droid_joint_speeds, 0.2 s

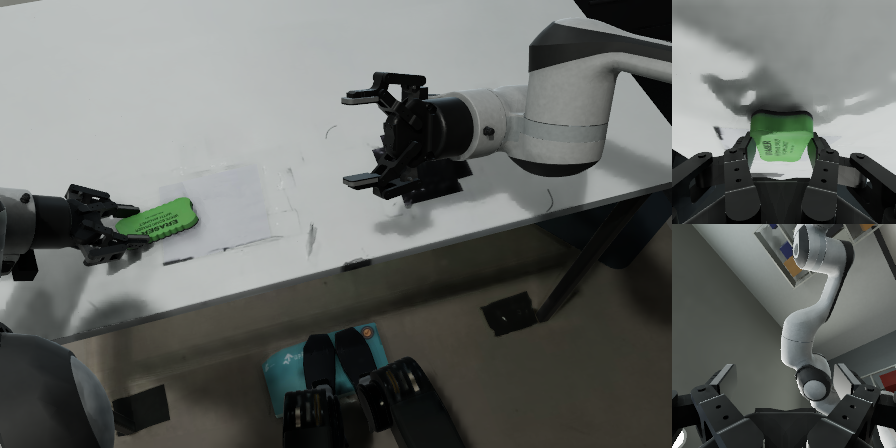R joints -54 68 67 -101 47 105 -43, 592 -25 282, -19 93 31, -61 13 -78, 85. L joints 9 51 11 -83 -64 110 -94, 709 291 29, 17 -73 -66, 98 21 2, 47. Camera 209 86 769, 50 -12 -86, -24 -97 0

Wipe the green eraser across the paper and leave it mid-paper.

[0.09, 0.06, -0.01, -0.14, 0.41, 0.20, 0.35, 0.00, -0.01, -0.37, 0.03, -0.08, 0.16, -0.39, -0.11, 0.91]
